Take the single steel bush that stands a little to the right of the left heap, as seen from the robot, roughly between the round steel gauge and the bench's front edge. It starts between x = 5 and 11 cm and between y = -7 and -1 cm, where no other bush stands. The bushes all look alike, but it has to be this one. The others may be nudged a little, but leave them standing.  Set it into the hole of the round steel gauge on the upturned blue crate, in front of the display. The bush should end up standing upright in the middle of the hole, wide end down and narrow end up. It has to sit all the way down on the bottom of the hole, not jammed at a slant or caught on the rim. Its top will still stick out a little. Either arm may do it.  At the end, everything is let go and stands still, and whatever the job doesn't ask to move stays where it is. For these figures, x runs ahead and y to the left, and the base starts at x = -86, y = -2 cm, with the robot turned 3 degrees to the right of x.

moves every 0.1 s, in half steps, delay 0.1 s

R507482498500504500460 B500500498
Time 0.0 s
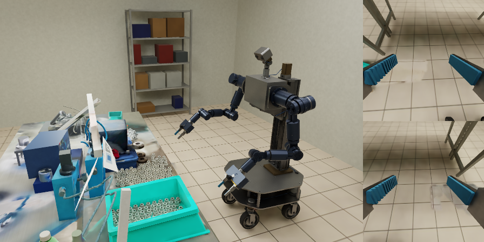C520 R490745807430567476469501595092e608704853 L567756618429567478470499595092e690708651 E500536

R513460492498508499460
R524430485499516497465e487496494
R533406481499520496482e476492484
R537396483501520496494
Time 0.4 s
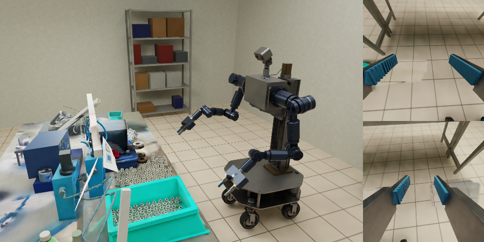C520 R494734806429568483478501598043e608704850 L567756618429567478470499595092e690708651 E500536

R537392483501524498500
R536394478499522497500
R536398480499520497500
R531410483499518497500
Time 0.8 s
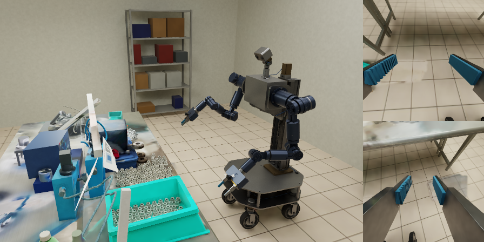C520 R502712803429570497495500600039e602701837 L567756618429567478470499595092e690708651 E500536

R526424483499516497500
R519442487499512497500
R514454490498508499500
R509476492
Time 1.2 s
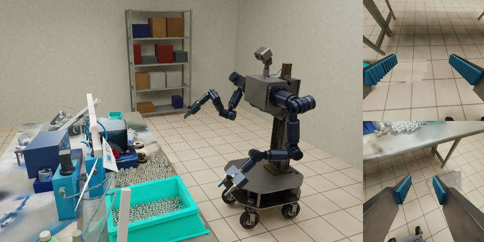C520 R507697801430571504506500600039e595695826 L567756618429567478470499595092e690708651 E500536

R502494494
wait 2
B504502505
B509504510
B513506514
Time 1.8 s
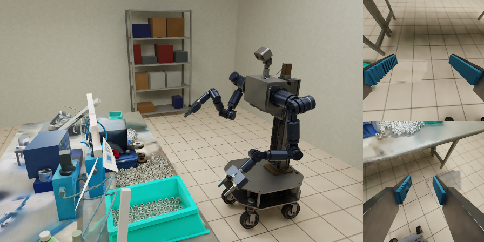C520 R508695800430571505507500600039e594694823 L566756618429567478470499595092e690708651 E500536

B516508515
B517509516
B518510516
B518510517
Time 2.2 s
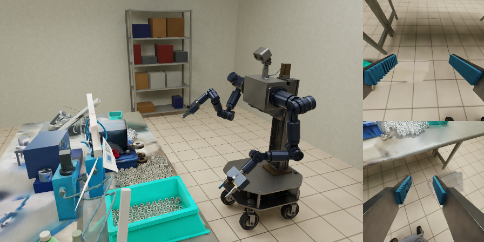C520 R504695793429571503504500600039e590694819 L567756613429567476467499594092e690708649 E500536

B518510517
B518509517
B518509517
B518509517
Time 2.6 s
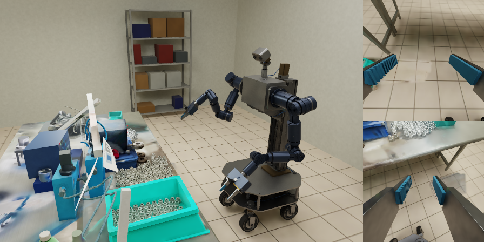C520 R500695784429571501501500600039e584694813 L569756606430567474464499593092e690708646 E500536

B518509517
B518510517
B518510517
B518510517
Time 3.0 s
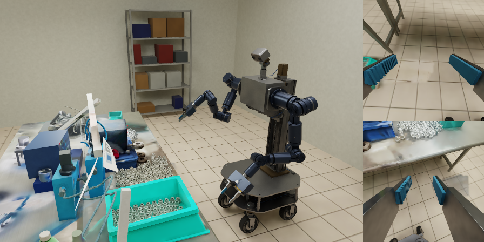C520 R496695776429571499499500600039e580694807 L570756600431567472462499592092e690708643 E500536

B519509517
B519509517
B519509517
B518509517
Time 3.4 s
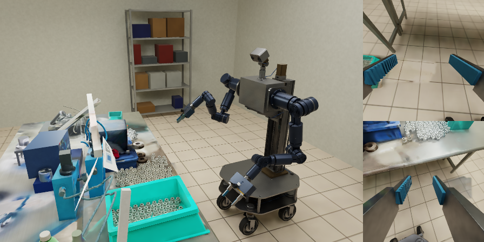C520 R492695766429571496495500600039e575694800 L572756592432567470458499591092e691708640 E500536

B518509517
B518509517
B518509517
B518509516
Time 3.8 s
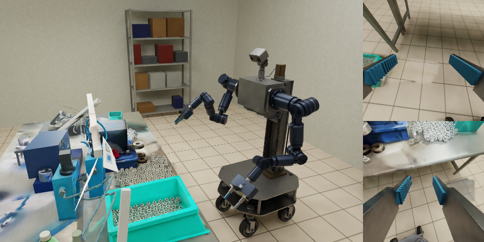C520 R488695757430571494492500600039e570694793 L574756586433567468456499590092e691708637 E500536

B518509517
B518509517
B518510517
B518510517
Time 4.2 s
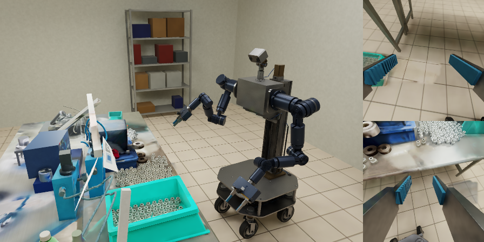C520 R485695747430571492489500599039e566694787 L576756579434567466453499588092e692708634 E500536

B518510517
B518509517
B518509517
B519509517
